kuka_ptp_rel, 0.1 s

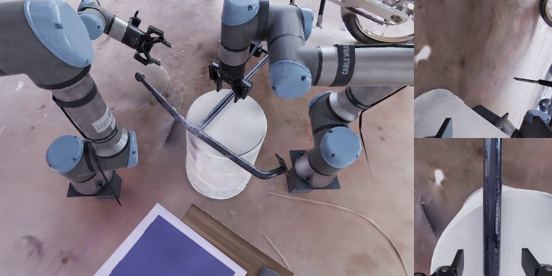R joints -6 -73 -113 -84 90 124, 169 -77 468, 1 0 -100, -65 -76 0, 66. L joints -81 -95 -120 -80 38 10, 432 145 380, -13 -82 -56, 26 -57 78, 87. Camera -310 15 1104, 45 -3 -89, -3 -100 1

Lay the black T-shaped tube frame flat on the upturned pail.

R: PTP_REL {A1 -0.01, A2 -0.13, A3 2.82, A4 -2.70, A5 0.00, A6 -0.01}
R: GRIP(87.6)
L: GRIP(87.2)
